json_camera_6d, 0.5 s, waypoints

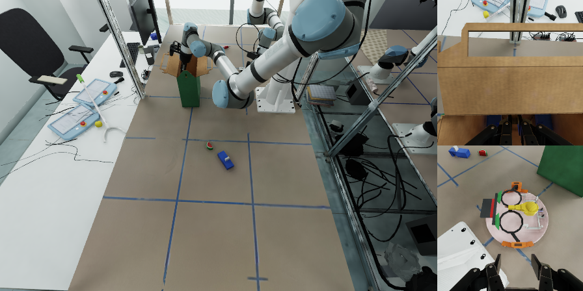R 235 -500 1403, -30 75 59, -68 -60 41, 61. L -247 -477 1280, -32 54 78, 0 -82 57, 13. Camera 996, 1 -56 -83
{"right": {"position": [0.235, -0.500, 1.403], "rotation": [-0.667, 0.280, -0.691, -0.682, -0.603, 0.414], "gripper": 0.061}, "left": {"position": [-0.247, -0.477, 1.280], "rotation": [-0.949, -0.179, -0.260, 0.000, -0.824, 0.566], "gripper": 0.013}}

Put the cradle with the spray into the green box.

{"right": {"position": [0.235, -0.500, 1.404], "rotation": [-0.666, 0.280, -0.691, -0.682, -0.604, 0.412], "gripper": 0.061}, "left": {"position": [-0.247, -0.473, 1.283], "rotation": [-0.948, -0.184, -0.258, 0.006, -0.824, 0.566], "gripper": 0.035}}
